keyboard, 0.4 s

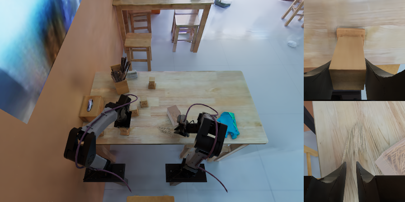R 137 940 353, -88 44 18, 21 3 98, 16. L -183 921 371, 0 98 19, 100 1 -8, 42. Camera 990, -1 86 52, 100 1 0

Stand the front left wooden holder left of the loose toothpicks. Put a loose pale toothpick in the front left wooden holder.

R> x1 L> f10 i1 x16
